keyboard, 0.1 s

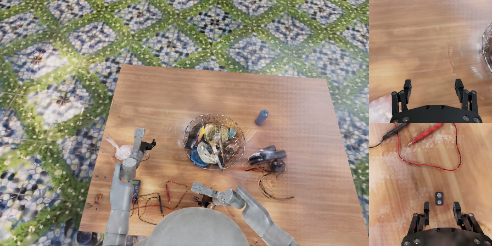R 112 1242 247, -49 85 19, 36 0 93, 38. L -171 1139 519, 16 57 81, 98 0 -20, 69. Camera 1327, 2 88 48, 100 -3 0

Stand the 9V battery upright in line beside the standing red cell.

R> a3 f5 w1
